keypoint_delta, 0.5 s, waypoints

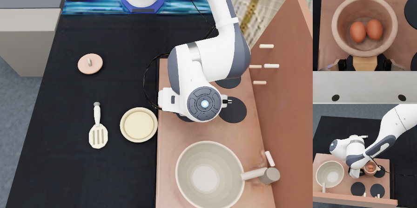R 95 645 348, 3 86 51, 100 0 -6, 60. Camera 737, -2 89 46, 100 2 0

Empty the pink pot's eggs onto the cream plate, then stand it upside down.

R500499502494500497503500498
